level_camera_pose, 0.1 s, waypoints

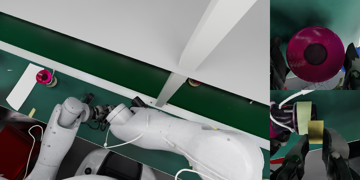R -46 815 60, -5 100 4, 71 6 -70, 19. L -119 882 119, 57 82 8, 64 -50 58, 81. Camera 919, 0 96 27, 100 0 0
R488704265495600504571506430019 L470721280557582508564450558081

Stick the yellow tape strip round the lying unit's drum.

R485704266496600503572505431013 L470721279557582507564450558041
